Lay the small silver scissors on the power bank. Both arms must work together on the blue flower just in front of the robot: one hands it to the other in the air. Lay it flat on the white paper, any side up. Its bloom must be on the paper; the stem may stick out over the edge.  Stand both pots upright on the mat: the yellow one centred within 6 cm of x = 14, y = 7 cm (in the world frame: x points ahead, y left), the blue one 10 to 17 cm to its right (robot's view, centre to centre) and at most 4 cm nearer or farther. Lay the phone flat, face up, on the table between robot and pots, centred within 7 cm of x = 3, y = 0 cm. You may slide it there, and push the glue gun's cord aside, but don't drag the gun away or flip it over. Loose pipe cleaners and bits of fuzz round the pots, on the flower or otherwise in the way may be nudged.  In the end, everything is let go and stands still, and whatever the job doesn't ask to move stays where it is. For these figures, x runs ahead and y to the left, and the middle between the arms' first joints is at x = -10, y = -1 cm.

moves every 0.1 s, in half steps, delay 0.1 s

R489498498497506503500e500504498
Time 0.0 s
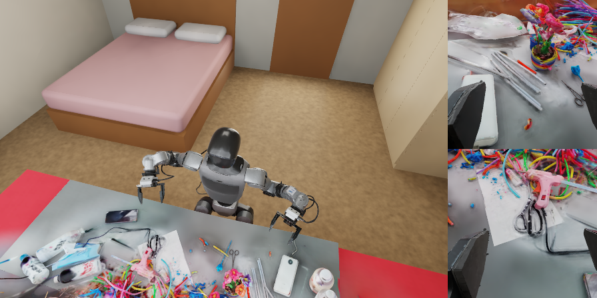C545 R420734397509559420401501489080e438730459 L553737359441527424420493560080e556745427

R457490494489520507500e499512488
R409482490480542511500e500526473
R360478500473566515500e499536459
R328484520468588514500e504544446
R311500544469602509500e507548433
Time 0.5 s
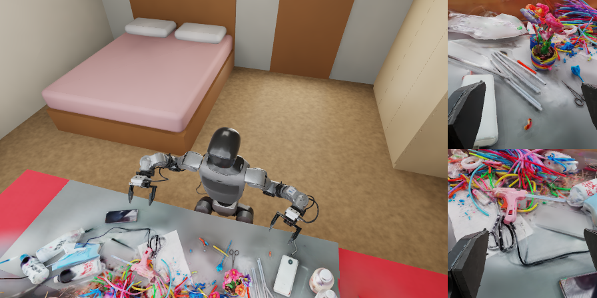C545 R400731396478545413403497523080e438735452 L553737359441527424420493560080e556745427

R314526566475610500500e506544419
R334562580485612487500e507538408
R369598582496608476500e510530401
R412626572509598467500e513520398
R456638549518582461500e518510399
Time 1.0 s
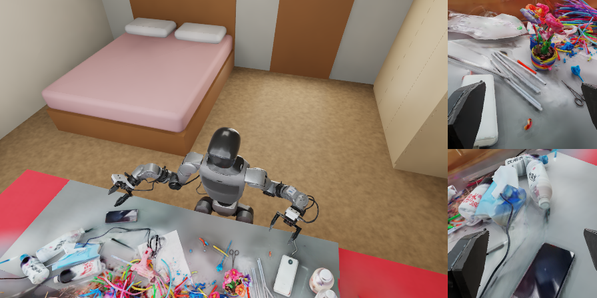C545 R368747409424544451452513587080e441743432 L553737359441527424420493560080e556745427

R492632527525564459500e517500406
R514612507531546464500e517494416
R525584494532532470500e516490428
R526554488528520479500e514488445
R515524486520510489500e508492465
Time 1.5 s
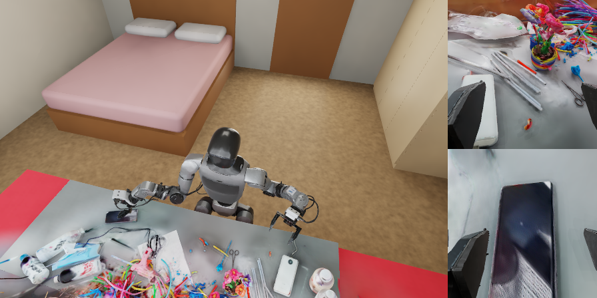C545 R372773410431572489489505599080e445744415 L553737359441527424420493560080e556745427

R504502491512502499500e505496485
R496488491505498505500
R493482487501496506500
R491482488501496506500
R493482487501496506500
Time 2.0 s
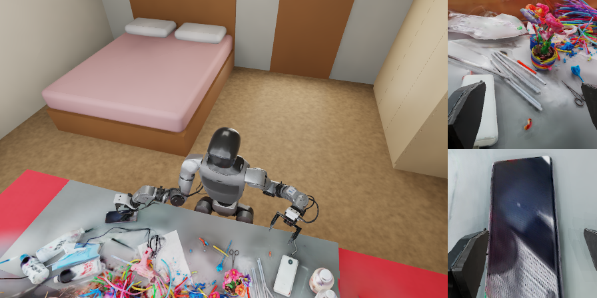C545 R374776411434575494492501600080e445743412 L553737359441527424420493560080e556745427

R491480488502496508500
R491482488501496506500
R494486491
R497494495
hold
hold
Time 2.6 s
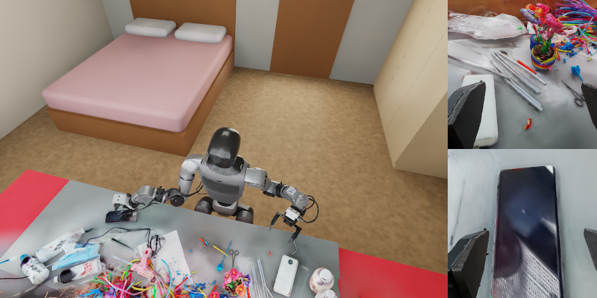C545 R373774410432573494490500600080e445743411 L553737359441527424420493560080e556745427

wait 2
R500502498
R500506498
R499510496500502500500
R500512498
R501514498
R503516497
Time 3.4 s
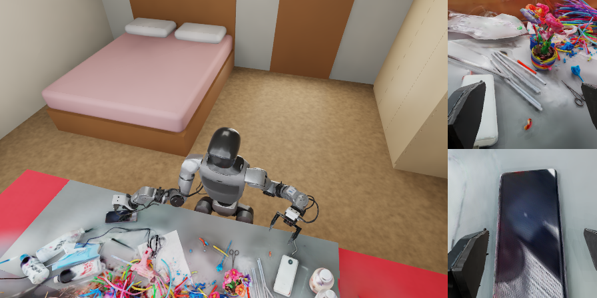C545 R372774409431572495491499600080e445743411 L553737359441527424420493560080e556745427

R503516495
R503514493
R503514493
R503514493496502499500
R503514493
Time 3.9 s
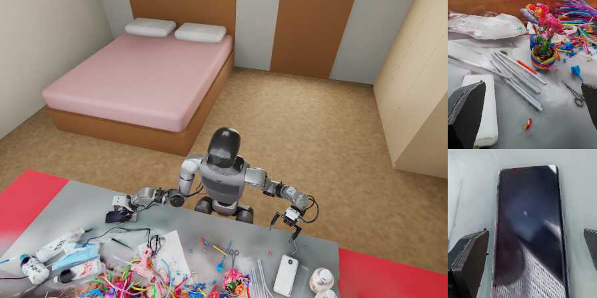C545 R372776409431572495491498600080e446743410 L553737359441527424420493560080e556745427

R503514493
R503514495
R503516495
R505514495
R505514495
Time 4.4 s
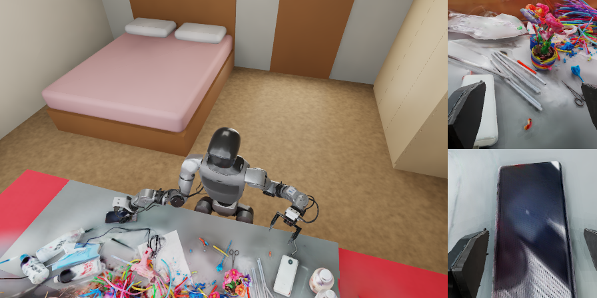C545 R372778408431572495492499600080e446743410 L553737359441527424420493560080e556745427

R503514497
R503514497
R503516497
R504516499
R506516499
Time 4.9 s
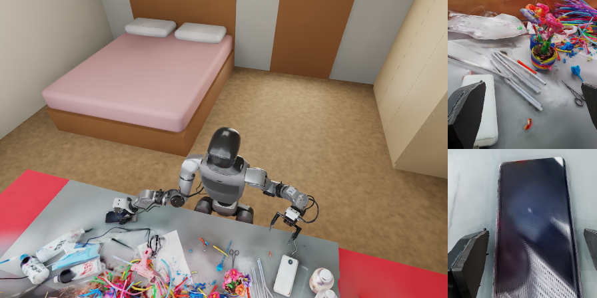C545 R371780408431572495492499600080e446743410 L553737359441527424420493560080e556745427

R504516501
R504516501
R504516501
R500500500500500500500
R500500500
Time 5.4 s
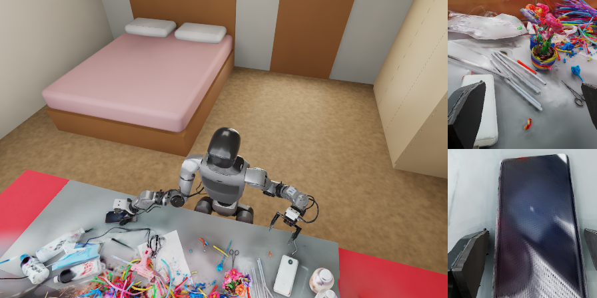C545 R371781408430571494491499600080e446743410 L553737359441527424420493560080e556745427

hold
hold
hold
hold
R502502500500500500460
R500502500500500500460
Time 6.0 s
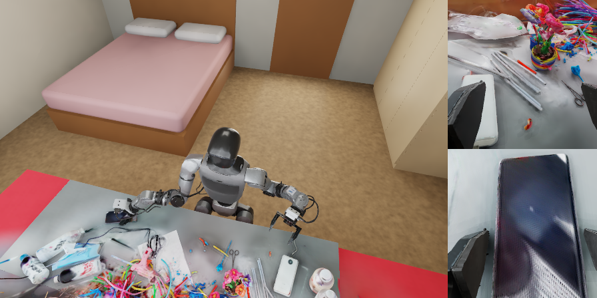C545 R371781408430572495492499600071e446743410 L553737359441527424420493560080e556745427

R500502500498500500460
R502502500498500500460
R502502500498500500460
R501490498 L498500500497504497500
R503478493 L496500501494508493500
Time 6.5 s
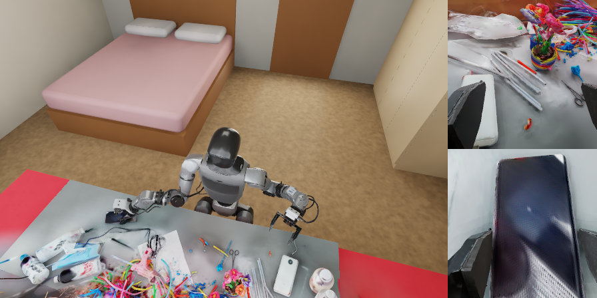C545 R371781408430571495492499600071e446743410 L553736359441527424420493560080e557744427

R502468491 L492502500492512492500
R499460488 L492502500492514492500e514484515
R496456491 L492502500492514492500e517480521
R494460493 L490498500493512496500
R501464487501488506490 L487496497488516493500
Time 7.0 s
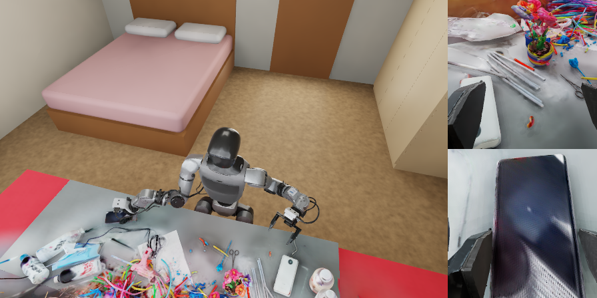C545 R373776406432573494492500600071e446743410 L552737359436527428426501567080e559742429

R508468484501478506490 L487498499487522487500
R510470483501474506490 L488500501486524485500e519484504
R515474478499472506490 L488502503486524483500e522480507
R517476476497472507490 L484500502484524485500
R515474478497472507490 L485498499482522486500
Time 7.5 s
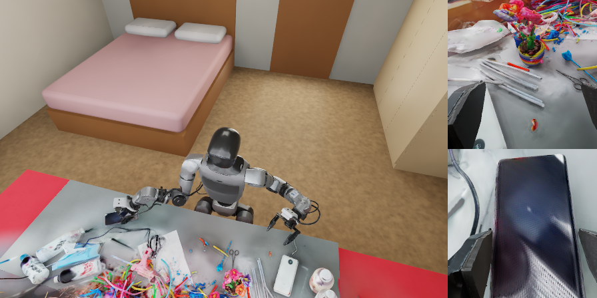C545 R376772402433572481473500596071e447744414 L549738359428528436438515577080e562740429

R515474476497472507490 L486500501484524485500
R517474477497472507490 L488502501486524483500e524478496
R513472478497474507490 L488502501486524483500e529472499
R515472476497472507490 L486500501484524485500
R517474476497470505490 L485496499483524488500
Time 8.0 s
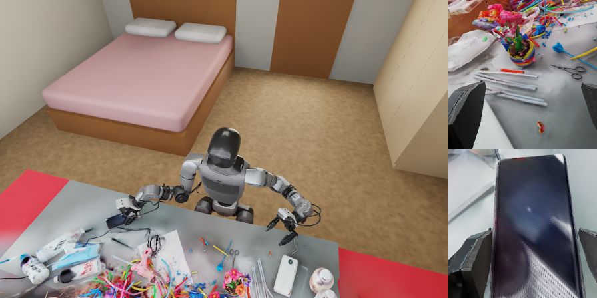C545 R380768398437570467454500589071e447746420 L546739360421532447455530584080e566737427

R515474478495472505490 L488498501485524487500
R515474478495472505490 L488502503486524485500e522478491
R517474477495472505490e497500515 L488502503484524483500e527472492
R516476480497474505490e497500513 L488498503484522485500
R513476485497476507490 L487494499483522488500
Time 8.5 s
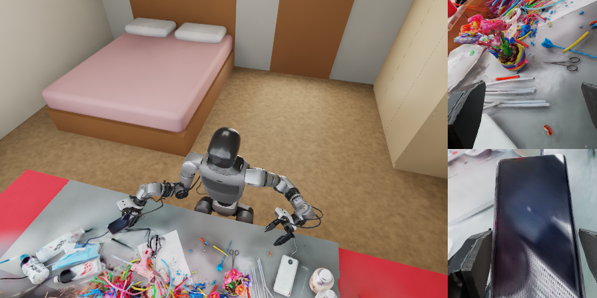C545 R385765392446568450434503575071e446747426 L543740361417537458476543587080e569734424

R512476489500474508490 L487496499483522488500
R511474487498474509490 L490500500484522485500e521476483
R515474486496474507490 L492502502486522485500e524468488
R522474487495474503490 L490498500487520487500
R522472491495476503490 L489494496484518492500
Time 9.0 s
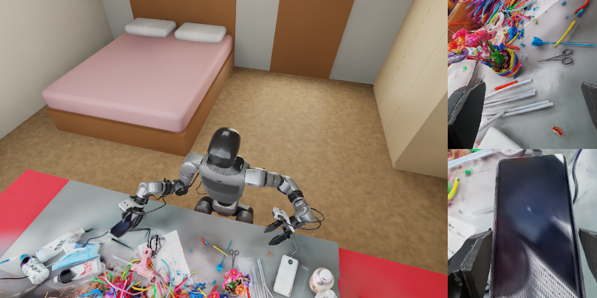C545 R390762389456567440420502560071e445746430 L541741361415543469496553585080e573730420

R515476494495482503490 L493496497488514493500
R517478494495480503490 L494498499489516488500e517470486
R518476496497478505490 L494500499489518488500e521462485
R519472493495476505490 L492496500485520489500
R515476494495482503490 L491492496486514495500
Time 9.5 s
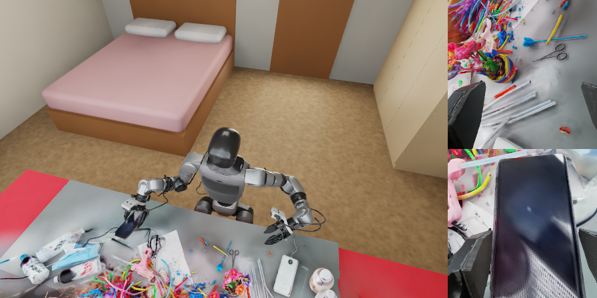C545 R395758386468565432410502544071e443745435 L539742362416549478513559580080e576726417

R515478494495480503490 L491492496486514493500
R518476496497478505490 L493496497487516489500e512474481
R521474495495476505490 L493498497487520487500e513470478
R516476496495482503490e495496505 L495498497488516491500
R516476496495482503490 L493496496486514493500
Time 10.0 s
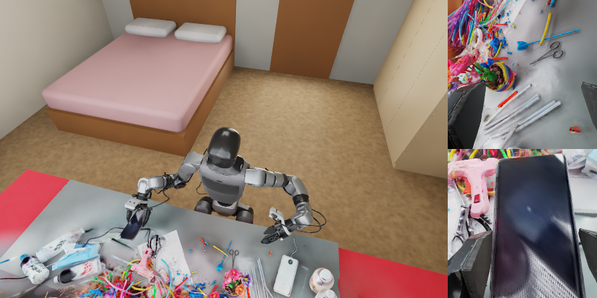C545 R401755384482564425404503527071e442744438 L537742362417554485528563572080e577722413

R512476497497480505490 L493496496486516491500
R512474499497478507490 L491496496485518487500e507476478
R512478499497482503490 L495496497487516489500e508474482
R516480498496482501490 L495496497489514490500
R514480497495484503490 L493494496488514493500
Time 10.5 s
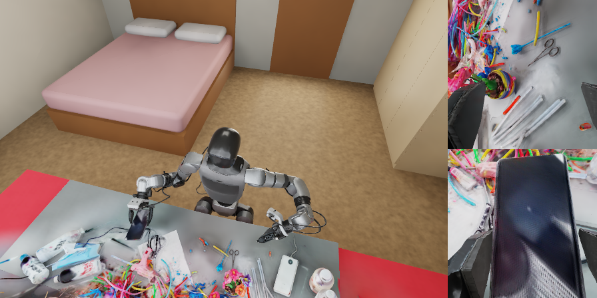C545 R406752382494562422401503510071e440742439 L535743363421560491542565563080e578719409

R512480497495482503490e487484522 L492494494488514493500
R512480497495484503490e485482522 L495496495488514493500
R508482498497488503490 L497496495490510494500
R507482496494490501490 L497496497490510494500e503484487
R502480500495490503490 L497496495490510494500e503482487
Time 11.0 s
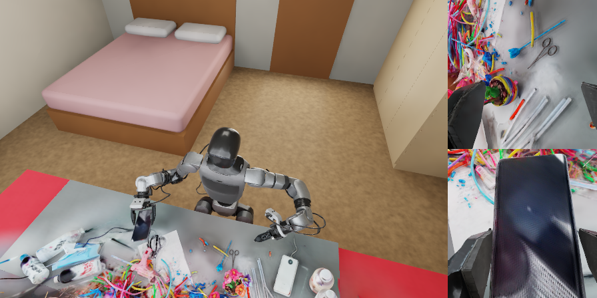C545 R411750380505561421400503496071e438740442 L534744363424564495552566554080e578718406

R502482501495492503490 L497494495490510494500
R500484502497492503490 L496494493491508496500
R499484502497494503490e487484515 L496492493493506496500
R498484500497494503490e487484515 L496492493493506497500
R498486500496496501490 L497492495493506497500
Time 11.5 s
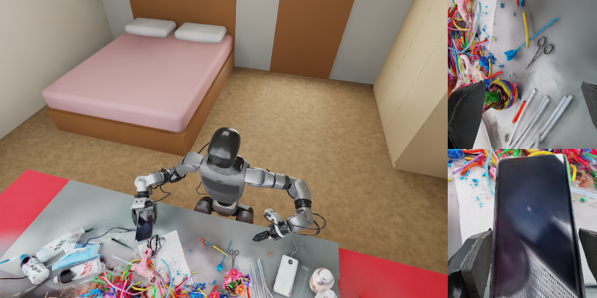C545 R414748380513561422401502486071e436739443 L533744363427568498559565548080e579716404

R498486499494496501490 L497492495491506498500
R494486501 L496492493493504497500
R490486502 L494492493490510494500
R488488503 L490492494488516491500
R486488503e492488510 L490494494485518489500
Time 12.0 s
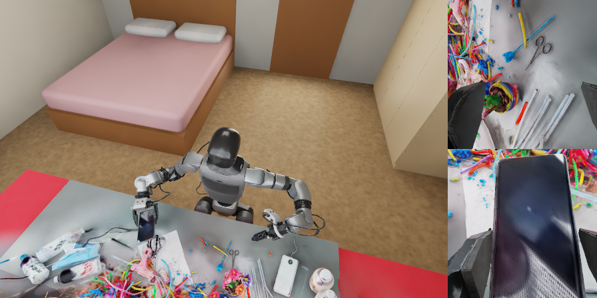C545 R415748379516560422402502482071e435738444 L533744363429571500565564541080e578715402

R486488503e493488512 L491496496488516491500
R486488503 L493496496488516491500
R486488503 L491496496486518491500
R484488504 L491494496485518489500
R488492503 L491494496488516491500
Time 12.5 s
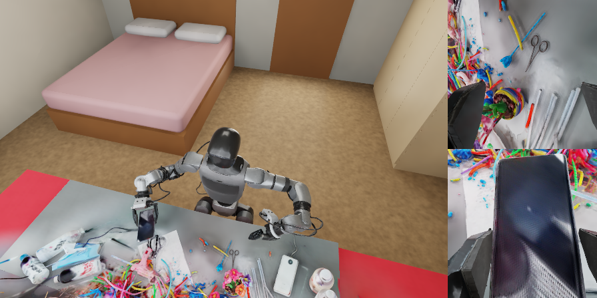C545 R415747379515560421401501483071e435737445 L531745363436577503575561526080e578714398

R494496501 L495494495485522487500
L497494495480528484500
L501496496477532481500
L503496497478532478500
L503496497478534476500
